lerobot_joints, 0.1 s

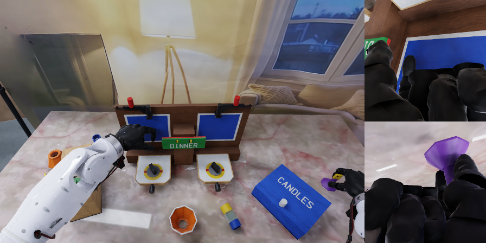R joints -56 -18 6 -69 21 5 -40, 469 -546 69, 59 46 -66, -60 80 2, 12, tips -9 -137 176, -9 -163 178, -18 -134 104, -4 -136 98, 14 -135 95. L joints 75 -58 -65 -91 44 -4 -13, 535 110 168, 5 -87 -49, 100 5 0, 23, tips 12 137 194, 12 170 182, 1 131 108, 14 131 99, 30 132 94. Camera 84 -9 723, 71 2 -70, 3 -100 0
{"right_j1.pos": -55.7, "right_j2.pos": -18.2, "right_j3.pos": 6.5, "right_j4.pos": -68.7, "right_j5.pos": 21.1, "right_j6.pos": 4.8, "right_j7.pos": -39.6, "right_grip.pos": 13, "right_thumb_x.pos": -9.1, "right_thumb_y.pos": -137.5, "right_thumb_z.pos": 176.1, "right_index_x.pos": -8.6, "right_index_y.pos": -162.8, "right_index_z.pos": 177.6, "right_middle_x.pos": -17.9, "right_middle_y.pos": -134.0, "right_middle_z.pos": 104.1, "right_ring_x.pos": -4.0, "right_ring_y.pos": -136.0, "right_ring_z.pos": 97.9, "right_little_x.pos": 13.6, "right_little_y.pos": -134.6, "right_little_z.pos": 95.1, "left_j1.pos": 75.0, "left_j2.pos": -57.9, "left_j3.pos": -65.2, "left_j4.pos": -91.5, "left_j5.pos": 43.6, "left_j6.pos": -3.8, "left_j7.pos": -12.7, "left_grip.pos": 24, "left_thumb_x.pos": 11.8, "left_thumb_y.pos": 136.6, "left_thumb_z.pos": 193.5, "left_index_x.pos": 11.6, "left_index_y.pos": 170.4, "left_index_z.pos": 181.6, "left_middle_x.pos": 0.8, "left_middle_y.pos": 130.6, "left_middle_z.pos": 108.2, "left_ring_x.pos": 13.9, "left_ring_y.pos": 130.9, "left_ring_z.pos": 98.7, "left_little_x.pos": 30.2, "left_little_y.pos": 131.5, "left_little_z.pos": 93.9}

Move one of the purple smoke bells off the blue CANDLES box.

{"right_j1.pos": -56.1, "right_j2.pos": -18.4, "right_j3.pos": 6.3, "right_j4.pos": -67.9, "right_j5.pos": 21.5, "right_j6.pos": 4.7, "right_j7.pos": -39.2, "right_grip.pos": 0, "right_thumb_x.pos": -9.2, "right_thumb_y.pos": -137.4, "right_thumb_z.pos": 176.1, "right_index_x.pos": -8.7, "right_index_y.pos": -163.0, "right_index_z.pos": 177.8, "right_middle_x.pos": -17.9, "right_middle_y.pos": -134.0, "right_middle_z.pos": 104.1, "right_ring_x.pos": -4.1, "right_ring_y.pos": -136.0, "right_ring_z.pos": 97.9, "right_little_x.pos": 13.6, "right_little_y.pos": -134.6, "right_little_z.pos": 95.1, "left_j1.pos": 75.0, "left_j2.pos": -57.9, "left_j3.pos": -65.2, "left_j4.pos": -91.5, "left_j5.pos": 43.6, "left_j6.pos": -3.8, "left_j7.pos": -12.7, "left_grip.pos": 27, "left_thumb_x.pos": 11.9, "left_thumb_y.pos": 136.5, "left_thumb_z.pos": 193.5, "left_index_x.pos": 11.6, "left_index_y.pos": 170.3, "left_index_z.pos": 181.5, "left_middle_x.pos": 0.8, "left_middle_y.pos": 130.6, "left_middle_z.pos": 108.2, "left_ring_x.pos": 13.9, "left_ring_y.pos": 130.9, "left_ring_z.pos": 98.7, "left_little_x.pos": 30.2, "left_little_y.pos": 131.5, "left_little_z.pos": 93.9}
